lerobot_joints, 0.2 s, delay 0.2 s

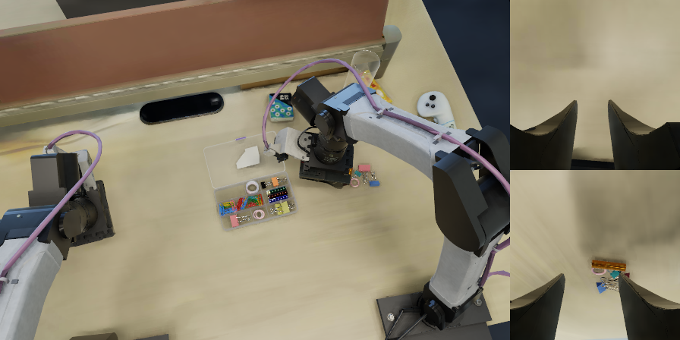R joints 26 112 79 -59 -2 -46, 299 -183 53, -4 3 -100, 95 -30 -5, 54. L joints -3 70 48 -46 -4 -8, 241 303 109, 39 5 -92, 11 -99 0, 30. Camera 3 43 868, 38 -6 -92, -16 -99 0
{"right_j1.pos": 26.2, "right_j2.pos": 111.5, "right_j3.pos": 79.0, "right_j4.pos": -59.0, "right_j5.pos": -2.3, "right_j6.pos": -46.0, "right_grip.pos": 62, "left_j1.pos": -3.3, "left_j2.pos": 69.6, "left_j3.pos": 48.4, "left_j4.pos": -45.9, "left_j5.pos": -3.8, "left_j6.pos": -8.5, "left_grip.pos": 35}

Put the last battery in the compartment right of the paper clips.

{"right_j1.pos": 21.5, "right_j2.pos": 108.8, "right_j3.pos": 75.5, "right_j4.pos": -55.7, "right_j5.pos": -2.0, "right_j6.pos": -46.5, "right_grip.pos": 62, "left_j1.pos": -3.3, "left_j2.pos": 69.6, "left_j3.pos": 48.4, "left_j4.pos": -45.9, "left_j5.pos": -3.8, "left_j6.pos": -8.5, "left_grip.pos": 35}
